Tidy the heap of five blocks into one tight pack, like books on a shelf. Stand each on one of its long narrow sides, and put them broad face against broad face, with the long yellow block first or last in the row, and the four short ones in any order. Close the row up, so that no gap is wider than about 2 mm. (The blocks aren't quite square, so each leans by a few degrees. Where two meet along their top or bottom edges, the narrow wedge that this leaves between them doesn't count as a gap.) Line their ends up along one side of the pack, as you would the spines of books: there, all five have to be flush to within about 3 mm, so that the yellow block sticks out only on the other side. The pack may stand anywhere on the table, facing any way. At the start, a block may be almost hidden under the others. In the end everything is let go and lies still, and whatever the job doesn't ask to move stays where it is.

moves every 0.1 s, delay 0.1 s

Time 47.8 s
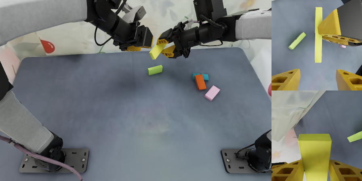C556 R522601365424558529550581468029 L509593356567572517571443459044

hold
hold
hold
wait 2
L505506502500501499500
L511512504
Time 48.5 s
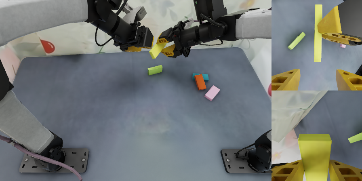C556 R522601366424558530550581468029 L509593356567572517571443459044

L515517504500501499500
L516519503
L513515502
L509512502
L504507502
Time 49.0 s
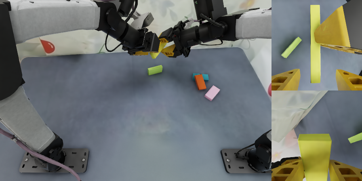C556 R522601366424558530550581468029 L516599357569570516569442457044

L500503503
L498501503
L498501503
L498501503
L498501503
L498500503501499501463
